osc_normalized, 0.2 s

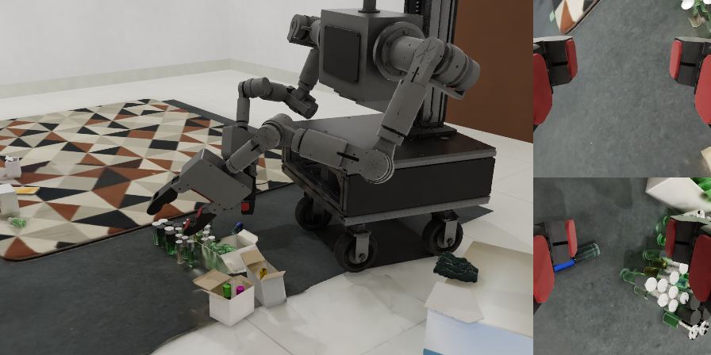R 370 -211 111, 23 48 -85, 75 47 46, 106. L 657 53 227, 47 -57 -67, -77 10 -63, 106. Camera 941 1679 947, -32 -88 -34, -94 34 0

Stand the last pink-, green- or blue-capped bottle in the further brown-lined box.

[-0.003, -0.033, -0.015, 0.042, 0.137, -0.257, -1.00, 0.000, 0.000, 0.000, 0.000, 0.000, 0.000, -0.99]
